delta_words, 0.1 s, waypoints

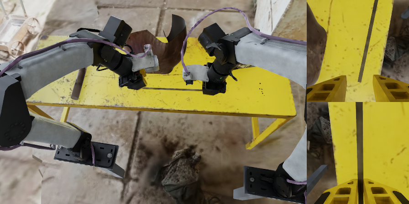R 123 651 362, -20 98 3, 11 0 99, 6. L -88 608 386, 49 87 7, 12 1 -99, 29. Camera 728, -8 89 44, 100 9 0

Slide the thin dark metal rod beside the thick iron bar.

R left 3 up 11 near 1 ccw 1 tipleft 1 close 6 L right 26 up 4 near 7 cw 8 close 1
